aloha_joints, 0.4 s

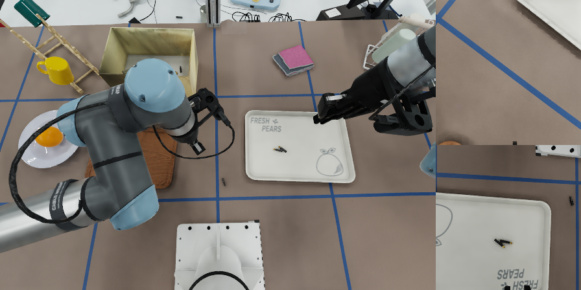R joints 44 -81 124 -82 126 -114, 380 -274 230, 0 26 -97, 2 97 26, 17. L joints -25 -128 -102 -87 -106 -18, 369 64 113, 4 -5 -100, -82 -57 0, 5. Camera 189 -7 648, 30 -1 -95, -3 -100 0
[-0.440, -2.240, -1.779, -1.520, -1.850, -0.317, 0.06, 0.763, -1.416, 2.162, -1.428, 2.201, -1.998, 0.19]

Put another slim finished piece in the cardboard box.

[-0.648, -2.343, -1.715, -1.388, -1.999, -0.372, 0.01, 0.763, -1.416, 2.162, -1.428, 2.201, -1.998, 0.20]
